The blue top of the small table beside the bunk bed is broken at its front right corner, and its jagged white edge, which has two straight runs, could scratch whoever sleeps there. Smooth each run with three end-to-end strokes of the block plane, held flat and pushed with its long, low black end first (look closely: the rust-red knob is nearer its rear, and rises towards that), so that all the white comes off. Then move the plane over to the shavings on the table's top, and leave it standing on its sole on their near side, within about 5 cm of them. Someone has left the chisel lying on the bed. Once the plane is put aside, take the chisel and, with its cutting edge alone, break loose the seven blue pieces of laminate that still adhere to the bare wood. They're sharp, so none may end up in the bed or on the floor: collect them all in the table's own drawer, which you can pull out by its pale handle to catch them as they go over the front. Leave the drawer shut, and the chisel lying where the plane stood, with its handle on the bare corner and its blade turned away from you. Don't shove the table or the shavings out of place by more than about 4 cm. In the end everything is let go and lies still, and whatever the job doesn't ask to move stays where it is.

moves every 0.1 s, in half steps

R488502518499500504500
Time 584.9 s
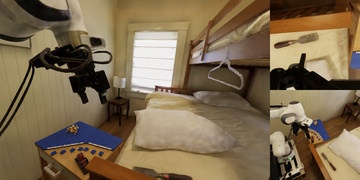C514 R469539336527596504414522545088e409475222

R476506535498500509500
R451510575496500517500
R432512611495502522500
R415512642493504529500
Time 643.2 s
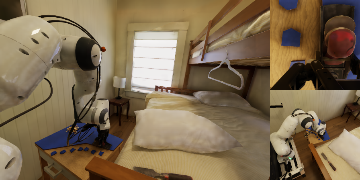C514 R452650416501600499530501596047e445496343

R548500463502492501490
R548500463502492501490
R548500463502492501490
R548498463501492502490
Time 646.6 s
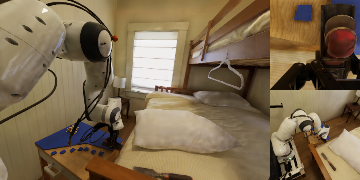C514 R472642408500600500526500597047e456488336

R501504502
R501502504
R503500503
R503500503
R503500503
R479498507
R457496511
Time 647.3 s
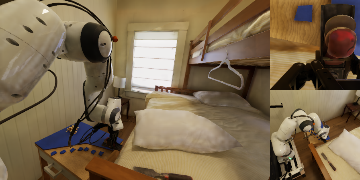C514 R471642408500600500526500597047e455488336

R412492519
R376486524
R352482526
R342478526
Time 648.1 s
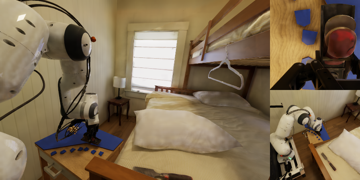C514 R430640416500600501525499597047e436488339

R363476523496508499490
R366482524496510499490
R374492531496512499490
R377502536496514499490
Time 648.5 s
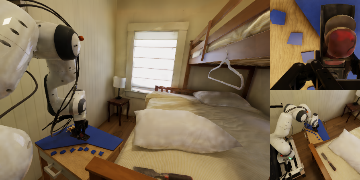C514 R409637420500600502527498596047e426489339

R382512541496516499490
R386518546496518499490
R386522548496520499490
R385524550496522501490
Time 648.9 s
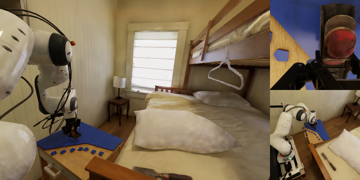C514 R391638426500600502534498594047e418495341

R383524551496522501490
R383522551496520501490
R399530547496518499490
R412538541496516499490e442586515
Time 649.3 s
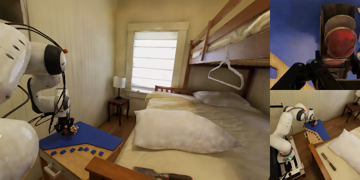C514 R375640431500600502541499591047e410503343

R444544531496512499490
R470548520496508499490
R487542514496506501490
R496534509496506501490
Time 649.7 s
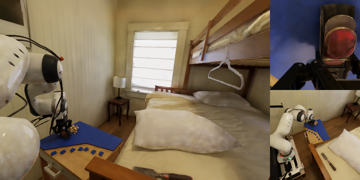C514 R370647434501600501543498590047e406511344

R498524507496506501490
R495518505
R492512502
R492506502
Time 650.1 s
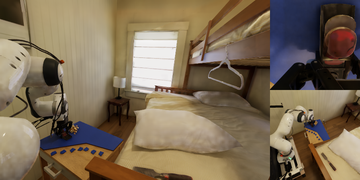C514 R370650435501600501544498590047e405514345

R494502500
R494500500
R494500500
R494500500
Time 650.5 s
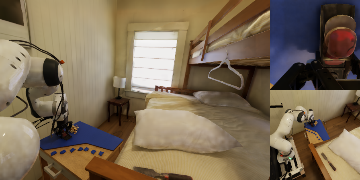C514 R370650435501600501545499590047e405515345

R496500499
hold
hold
hold
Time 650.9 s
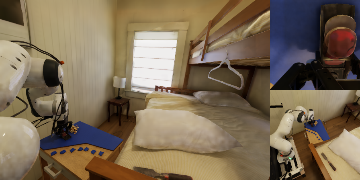C514 R370650435500600500546500589047e405515345

hold
hold
hold
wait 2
R500500500500498500515
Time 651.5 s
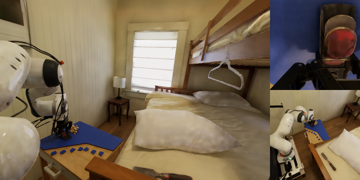C514 R370650435500600500546500589047e405515345

R499500498500498500515
R499500498500498500515
R499500498500498500510
hold
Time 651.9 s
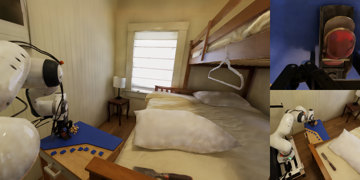C514 R369650435500600500546500589061e405515345

R503502497
R503502497
R503502497
R503502497
R503502497
R503502497
R503502497
R501480498
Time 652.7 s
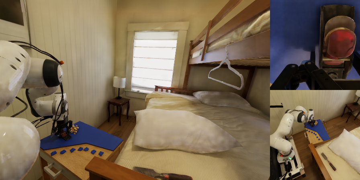C514 R369650435500600500545500589061e405515345

R501456498
R501418498
R503384495
R506362476
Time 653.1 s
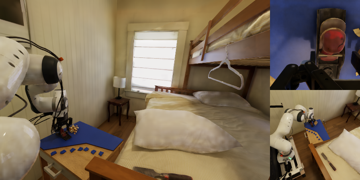C514 R369644436500600500545500589061e405512344

R511352456501500498500
R521388404505500495500
R529426358510500491500
R538468321514502490500
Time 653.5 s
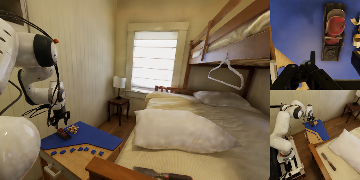C514 R370627429501600503544497590061e406495337

R541496299518504489500
R545506290520504491500
R543504293520504491500
R543500297521504493500e450420379
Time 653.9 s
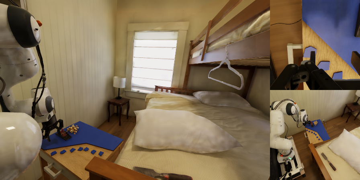C514 R374631405507599510543488589061e403483326

R538496302521504494500e438434371
R531504316520504497500
R522516331518506499500
R516540378515506502500
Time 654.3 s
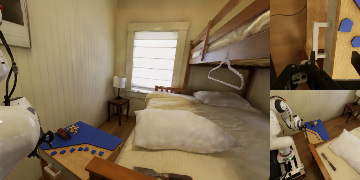C514 R380635376513597519541477588061e390478310

R513560422511506503500
R508570469509506504500
R506576498507506502500
R498558507505506503500
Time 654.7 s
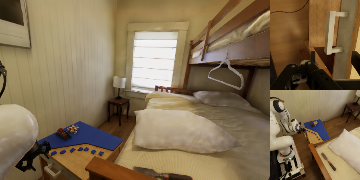C514 R383642368514597522541475588061e384482308

R488538511503506505500
R481520513504506507500
R478508512504506507500
R480502509504506507500
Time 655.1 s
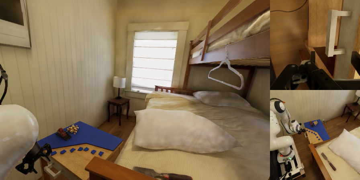C514 R384647368515596522541474587061e381486310

R481502507504504507500
R485502504502504506500
R492504502
R497504503
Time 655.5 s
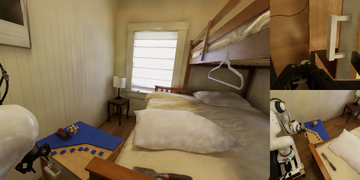C514 R381647369512597523544474586061e381487310

hold
hold
hold
hold
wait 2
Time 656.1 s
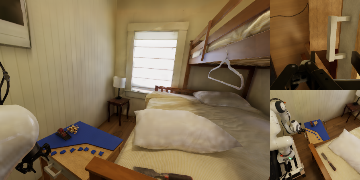C514 R381647369512597523544474586061e381487311

R503514505500500500468
R507528513500500500468
R511546520500500500470
R515560527500500500481
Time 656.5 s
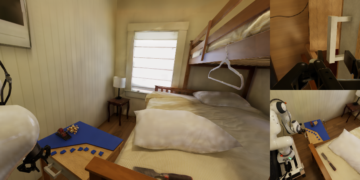C514 R382650370512597523544474586035e381490313

R516566529500498500490
R514568531
R509564529
R507558525
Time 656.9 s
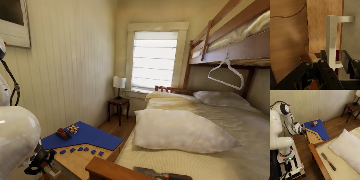C514 R384659374512597522546474585030e379498319

R503550520
R502542516
R502538514
R502536514
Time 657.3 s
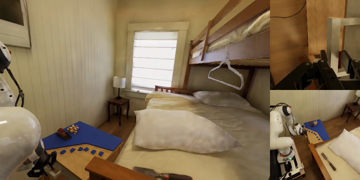C514 R385666375512597523546474585030e378505322

R501526510
R500516508
R500506506
R499500504
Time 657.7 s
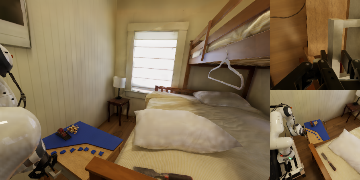C514 R385668376512597523545474585030e378507324

R499498504
hold
hold
hold
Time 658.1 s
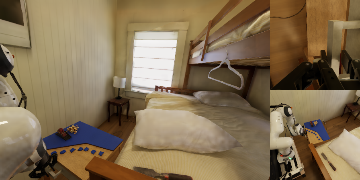C514 R385668377512597523544474586030e378508324

hold
hold
hold
R502498499500500500470
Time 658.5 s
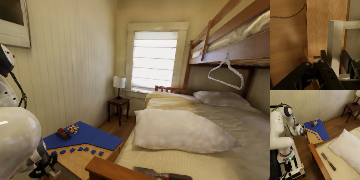C514 R385668376512597523544475586029e379508324

R502498499500500500470
R502498499500500500472
R502498499502500499481
R502498499500500500481
R502498499500500500481
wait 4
R494498485496500501490
R486496469491500504490
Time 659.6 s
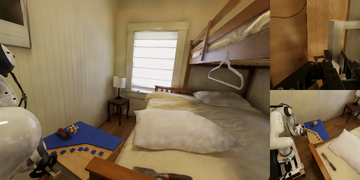C514 R385669376511597522544475586019e379507325

R477496452486500508490
R468496434480500509490
R460496415476500510490
R451494397472500511490
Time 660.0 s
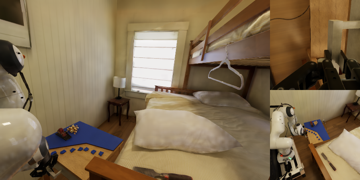C514 R385668376508598519545479587018e384506329

R442494381470500510490
R433496362470498510490
R425496346469498508490
R417496331469496508490
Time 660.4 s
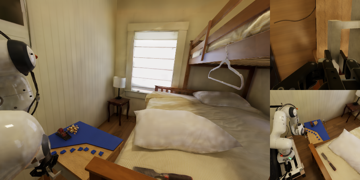C514 R384668375504599515547485587017e390504333

R412496318469496506490
R407496309469494506490e481468468
R500500500500500500490
R500500500
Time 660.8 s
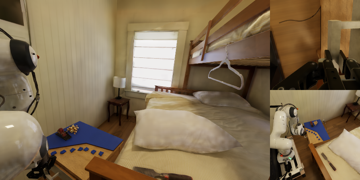C514 R383668372503599512546488588016e391503333

R506500517
R506500517
R506500517
R502500506500502500490
R497500497
R492500486498502501490
R488500476496502501490
R481500466494502502490
R476500457492502502490
R471500445492502500490
R467500436490502501490
R462500425488502501490
R457500414488502501490
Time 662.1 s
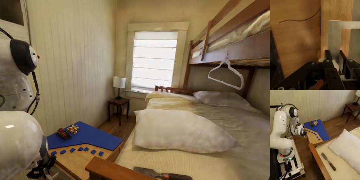C514 R383668372502599512546488588016e391503333

R451500405486502502490
R446500394484502502490
R441500385482502503490
R436500374482502503490
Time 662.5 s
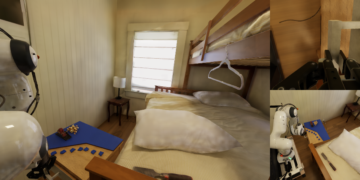C514 R382668372502599512546488588016e391503333

R432500365480500503490
R428498357478500504490
R425498354478500504490
R425498352478500502490
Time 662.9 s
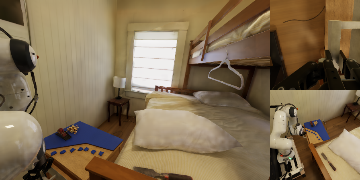C514 R380668368501599510546490588016e391502332

R425500352478500502490
R425500354478500502490
R430500363480500501490
R436500372482500501490
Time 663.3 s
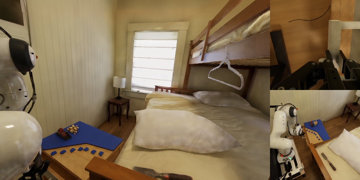C514 R378668363501600508546493589016e390502332

R440500381482502501490
R442500387484502500490
R442500389484502500490e469486467
R442500389484502500490
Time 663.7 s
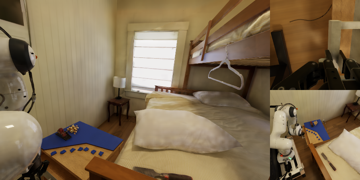C514 R378668363500600508546493589015e390502332

R444500388484502500490
R445500390484500500490
R445500390484500500490
R445500392484500500490
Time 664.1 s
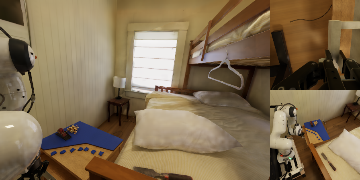C514 R378668362500600508546493588015e390502331

R441500385484500500490
R437500378484500500490
R433500371484500500490
R432500365484500500490
R430500363484500500490
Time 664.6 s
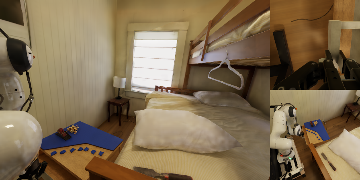C514 R377668360501600507546493588015e389501330

R430500363484500500490
R430500363485500500490
R430500365485500500490
R434500372486500502490
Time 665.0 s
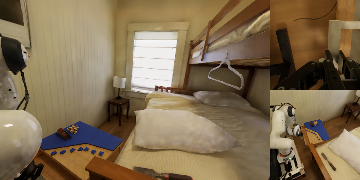C514 R375668356501600506546494589015e387501328

R438500380486500502490
R442500389486502502490
R445500392486502502490
R445500392486502502490
R445500392486502502490
R445500392486502502490
R446500394486502502490
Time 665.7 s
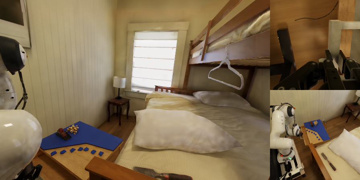C514 R374668355501600506545494589015e386501328

R466496434486502502527
R487492474486502502527
R496490491486502502527
R508488516488502501518
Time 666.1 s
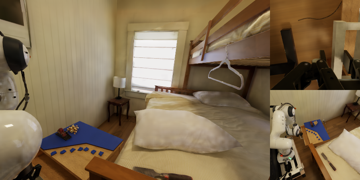C514 R373668354500600504546497589037e388500329

R511468520492502500509
R509450512493500498500
R502418499493500498500e523420461
R500392494e525396438
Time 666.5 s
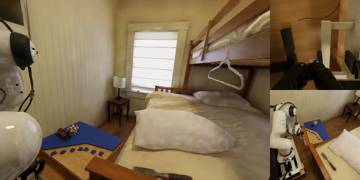C514 R375662358500600502545498589042e394494329

R508350508496500499500
R518320520
R530300521496500501500
R537294517497500503500
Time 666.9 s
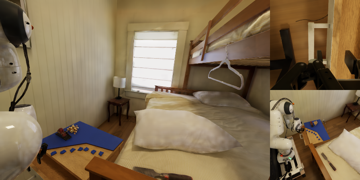C514 R376640366498600503544498590042e402477319

R552298509
R565304504495498505500
R594324496496496507500
R618340492496496509500
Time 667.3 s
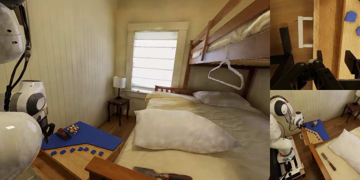C514 R383616372496600504544498590042e416462304

R646370483499494511500
R663392474499494513500
R669412467500492515500
R668424463498492515500
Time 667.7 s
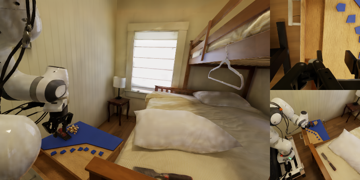C514 R411597374489599506541499591042e435454286

R664430464498492517500
R661432467498492517500
R659436469501492518500
R659440469501490518500
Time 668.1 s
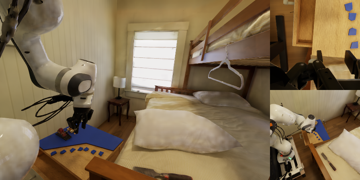C514 R439588371482598507537500593042e446454272

R661448469501490518500
R665454474499490519500e522506472
R669464473499490519500e514502505
R671474474496490517500
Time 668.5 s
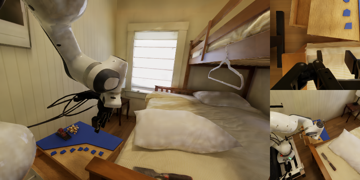C514 R466582366474596509533500594042e451455265

R669486475497492519500
R672500476495492520500
R673512474492490518500
R679522474492490517500
